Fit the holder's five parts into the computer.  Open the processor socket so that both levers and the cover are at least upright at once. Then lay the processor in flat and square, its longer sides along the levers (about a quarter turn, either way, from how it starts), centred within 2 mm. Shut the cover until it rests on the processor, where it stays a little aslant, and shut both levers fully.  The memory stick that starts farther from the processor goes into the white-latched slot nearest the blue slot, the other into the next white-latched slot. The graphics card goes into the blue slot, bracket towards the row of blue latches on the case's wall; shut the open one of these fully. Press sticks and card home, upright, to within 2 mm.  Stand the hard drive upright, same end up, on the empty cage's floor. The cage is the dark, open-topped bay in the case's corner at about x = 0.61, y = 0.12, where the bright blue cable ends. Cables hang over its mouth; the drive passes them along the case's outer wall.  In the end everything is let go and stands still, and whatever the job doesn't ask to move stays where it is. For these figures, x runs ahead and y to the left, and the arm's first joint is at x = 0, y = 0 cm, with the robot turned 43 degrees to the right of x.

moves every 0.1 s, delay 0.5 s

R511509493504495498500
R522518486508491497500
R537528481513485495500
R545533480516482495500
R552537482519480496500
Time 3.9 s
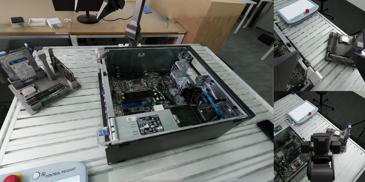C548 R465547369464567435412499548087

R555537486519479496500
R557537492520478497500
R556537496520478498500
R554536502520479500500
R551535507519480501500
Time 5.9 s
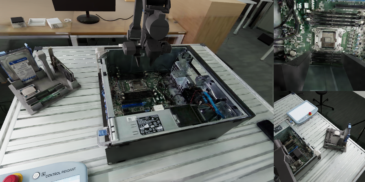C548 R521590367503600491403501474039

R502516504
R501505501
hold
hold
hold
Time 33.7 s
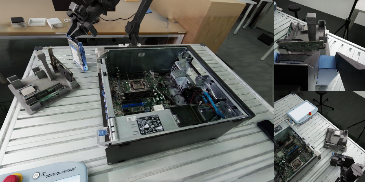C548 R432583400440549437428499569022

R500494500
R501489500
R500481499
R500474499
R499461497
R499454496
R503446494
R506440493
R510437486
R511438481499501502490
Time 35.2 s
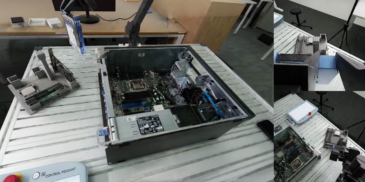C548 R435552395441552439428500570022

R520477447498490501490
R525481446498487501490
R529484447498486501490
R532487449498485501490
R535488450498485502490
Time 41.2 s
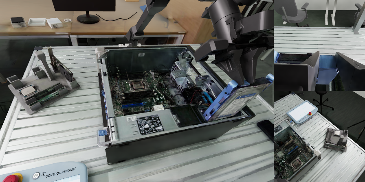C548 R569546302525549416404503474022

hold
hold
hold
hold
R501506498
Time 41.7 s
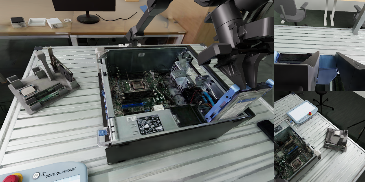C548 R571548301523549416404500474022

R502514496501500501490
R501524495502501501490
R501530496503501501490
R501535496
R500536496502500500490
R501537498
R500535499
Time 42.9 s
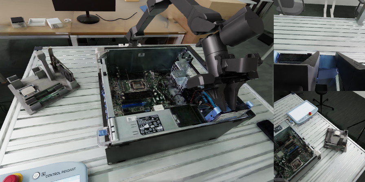C548 R571569299521553418403500475022

R500508500
R500505500
R500503500
hold
R500503500
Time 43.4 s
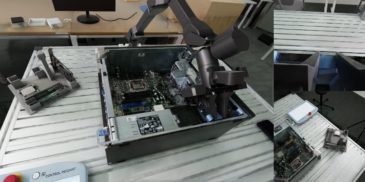C548 R571578300522552418403500474022

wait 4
R500501500500500501515
R500501500500500501515
R499499500500500500512
R500499501
R499492504
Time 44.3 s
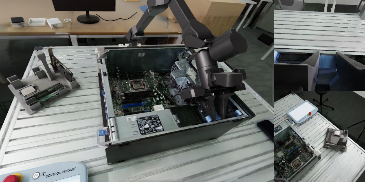C548 R571579299522552418403500474022

R498483506
R494474511
R489469514
R471474507501504500530
R454480497501507500530
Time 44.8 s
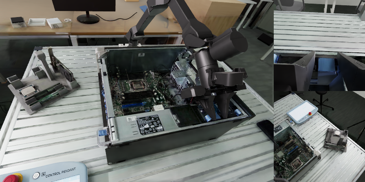C548 R571578300522552417403500474036

R441490487502510501516
R438495483502510501500
R437500482503510501500
R435504483503511501500
R434504485502511500500
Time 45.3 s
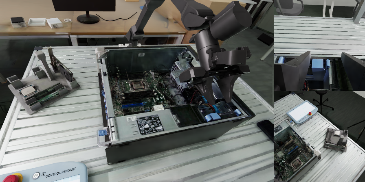C548 R563566303519552417403500477059

R435504487502510500500
R435506491503510500500
R433507493503510500500
R434509496503510500500
R434510499503510500500
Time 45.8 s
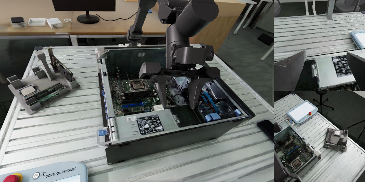C548 R531564295503555417400500496066

R435512502504510500500
R435513505504510500500
R436516509505509499500
R437519512506509499500
R438522516507509499500
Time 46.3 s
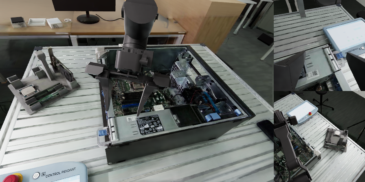C548 R498567291489559420401501514066

R440523519507509499500
R441524522507509498500
R443524525507509498500
R445525528507508497500
R446526530508508497500
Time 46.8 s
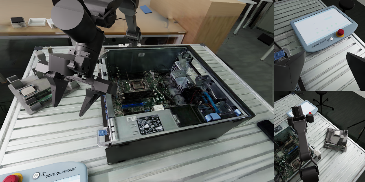C548 R465575295477566428405500531066

R448526533508508496500
R450526535507508496500
R452526538507509496500
R453525540507509496500
R458525541507508495500
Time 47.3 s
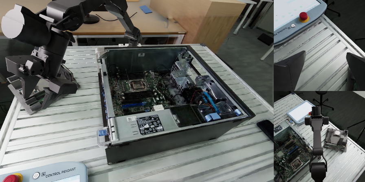C548 R436587307469574441411499545066

R461524540506507495500
R470519533504506496500
R477514527503505497500
R490509514502502498500
R497503504
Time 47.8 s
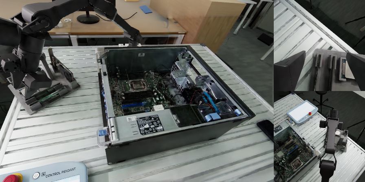C548 R412600326467583456419499559066

hold
hold
hold
hold
R501509502502500499478
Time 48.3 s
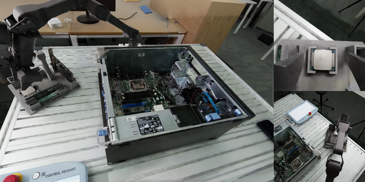C548 R400607340468587463424500565066

R501517503503500498478
R502520503504500498493
R501518503503500498508
R500513502
R500510501
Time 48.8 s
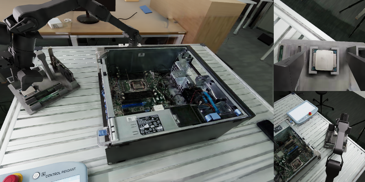C548 R400607339469588463424500565059

R500506501
R500505500
R500503500
hold
R500501500501500500488
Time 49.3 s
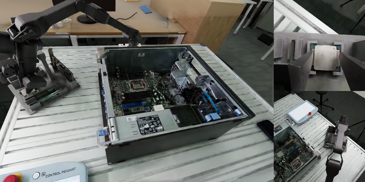C548 R401615341471590467424500565043

R500501501501500500488
R500501500500500500494
R500502501500500499495
hold
R501500500501500500506
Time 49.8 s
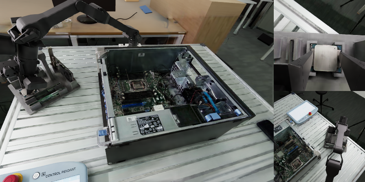C548 R401616340471590467424500565040

hold
hold
hold
hold
hold
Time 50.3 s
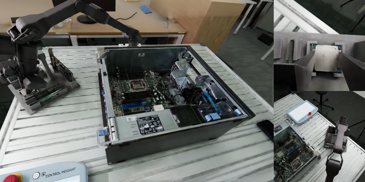C548 R401616340471590467424500565036

hold
R499494500499500501500
R499489499
R500481496497500502500
R499471493495500504500
R509463486494497505500
R518457481494495506500
R532454478494492505500
R540454477494491504500
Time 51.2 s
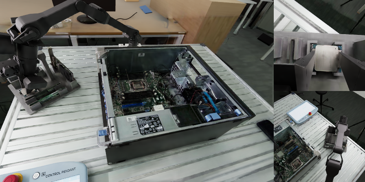C548 R401615341471590467424499565036

R549459479496489503500
R552462481497488503500
R556467485498488502500
R558468487498488502500
R559471490498488502500
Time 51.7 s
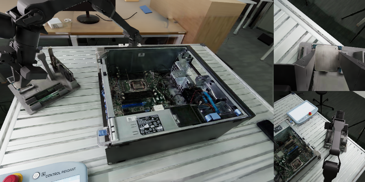C548 R410597333467584457419499559036

R561473493499487502500
R562476498499487502500
R563478501499487501500
R563481506500486501500
R563484509501486501500
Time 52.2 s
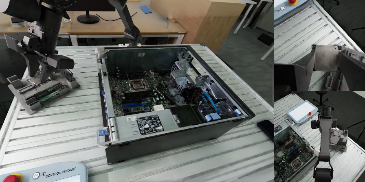C548 R437580324474581448409498541036

R563491515503486501500
R563497519504486500500
R559508526507486499500
R555516530509487499500
R548524534511488499500
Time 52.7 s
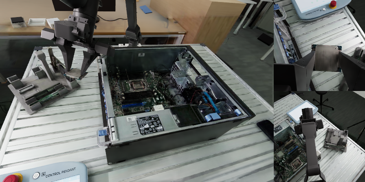C548 R468569325485581443402496519036

R545528537512489499500
R539532540513490500500
R535534542514490500500
R528535538513492500500
R522533533511493501500
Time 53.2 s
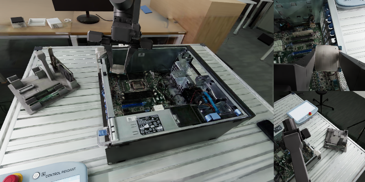C548 R498572337499587451400496495036

R512531522506496501500
R506530513503497500500
R501529505
R500528502
R500516501
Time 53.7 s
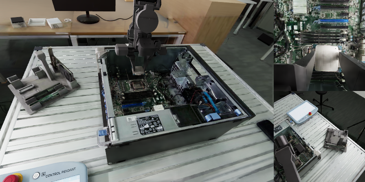C548 R515589357506596473403499477036

R500504499
R500498499
R500498499
R501498499
R501498499
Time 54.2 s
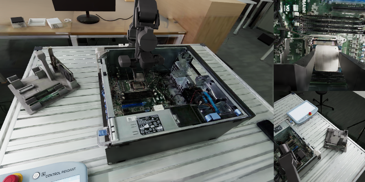C548 R517603362506597478403500474036

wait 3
R500511500
R501520498
R501522500499500500509
R501517500
R500512500
R500509500
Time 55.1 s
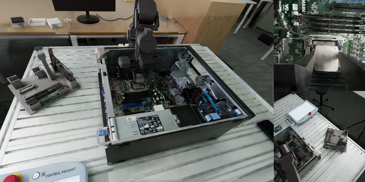C548 R517604362506597477403500474036

R499506500
R500505500
R500504500
R500505501
R500504502
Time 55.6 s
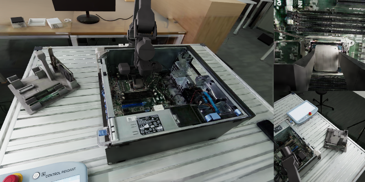C548 R518612362506597476404500474037

R500504501
R500503501
R500502501
R500501502
R500500502
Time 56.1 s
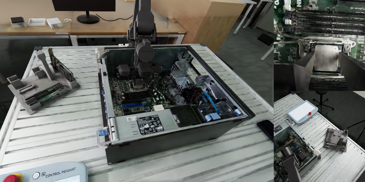C548 R518614361506597475404500474037

R500499502
R500498501
hold
hold
hold
hold
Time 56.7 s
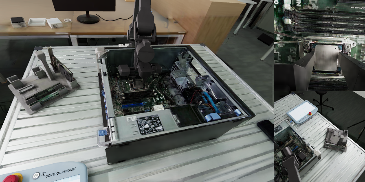C548 R518614361506597476404500474037

R500500501501498500500
R500500501501497500500
hold
hold
hold
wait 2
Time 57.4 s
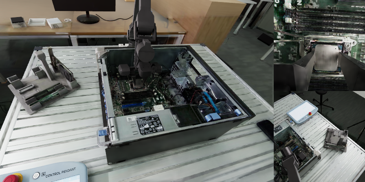C548 R518614362506597477404500473037

R500500500500500500514
R500500501500500500507
R500499500
hold
R500495500
R500489500
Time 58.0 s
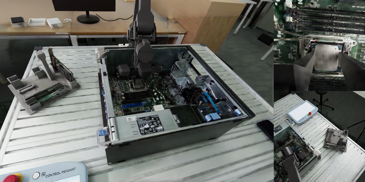C548 R518614362507597477404500472041

R500482502
R500477503
R503469506504501501460
R504462507507501502460
R506463506510502503473
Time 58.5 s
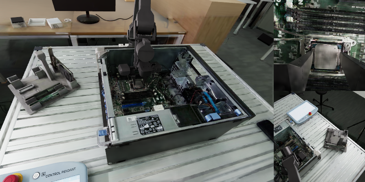C548 R518612362507597477404500472043

R505469506512502503495
R503484503507501502500
R501495501
hold
hold
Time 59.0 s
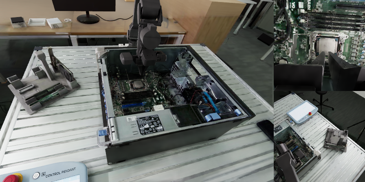C548 R519598364505599484404501473003

hold
R514501503
R528501506
R537504508
R538506508
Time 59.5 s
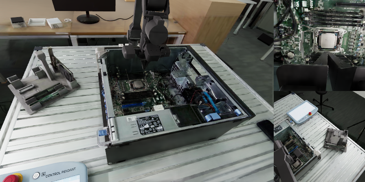C548 R520592365503600491403500475000

R527515505
R516523504
R501519501
R495511499
R483502495
R475499493
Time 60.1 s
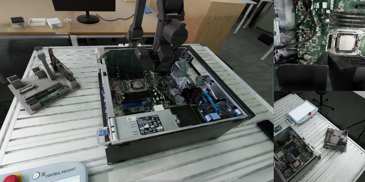C548 R534594368502600491403500474000

R468498492
R467499491
R467507492
R471512492
R476517494
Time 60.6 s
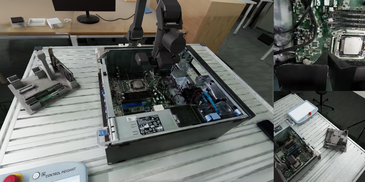C548 R531600367502600492403500475000

R481518495
R487517496
R490516497
R493513498
R495512499
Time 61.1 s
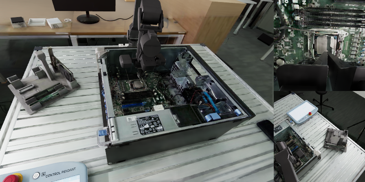C548 R517603364502600491403500475000

R497508499
R497506500
R499503500
R500503501
hold
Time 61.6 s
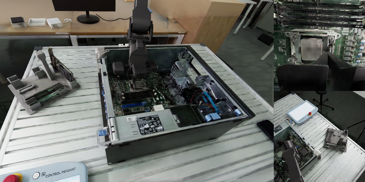C548 R511611362503600491403500475000

hold
hold
hold
R493489499500500507500
R487477499500501514500
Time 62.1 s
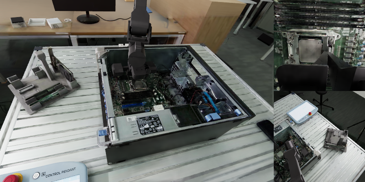C548 R510612362503600491403501474000

R476472500499502520500
R467474502499502521500
R471481510500501516500
R479487519502500511500
R490495518502500505500
R496499513
R505500507
R511499505
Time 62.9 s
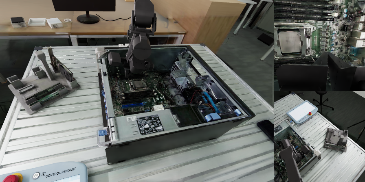C548 R500602362477597491406475476000

R522500506502500493500
R528501508503500488500
R532505508504500483500
R532509507504500482500
R526514507504500485500
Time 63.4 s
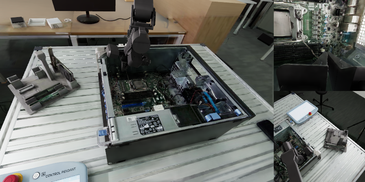C548 R498600369470595492408469475000

R523518506503499489500
R517520505502500494500
R514520504
R510517502
R507515501
